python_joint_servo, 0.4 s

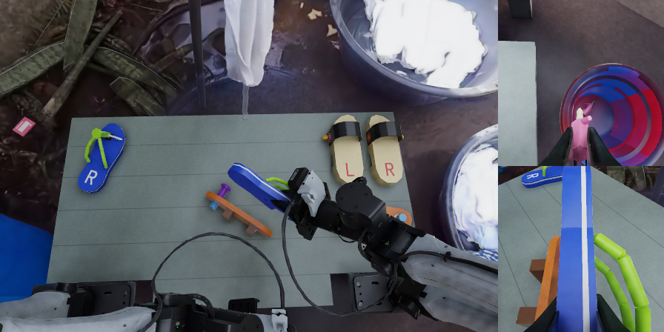R joints 45 70 13 26 -15 1, 194 -81 231, 41 77 -48, 83 -54 -14, 20. L joints -95 90 39 5 9 -9, -62 -50 214, -22 -67 -71, -97 9 22, 10. Camera 55 3 883, 31 -3 -95, -3 -100 2
right.servo_j([0.789, 1.217, 0.227, 0.462, -0.255, 0.017])
right.gripper.move(0.020)
left.servo_j([-1.659, 1.576, 0.686, 0.088, 0.159, -0.152])
left.gripper.move(0.010)

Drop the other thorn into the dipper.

right.servo_j([0.728, 1.376, 0.171, 0.777, -0.428, -0.251])
right.gripper.move(0.000)
left.servo_j([-1.765, 1.716, 0.814, 0.056, 0.228, -0.244])
left.gripper.move(0.000)
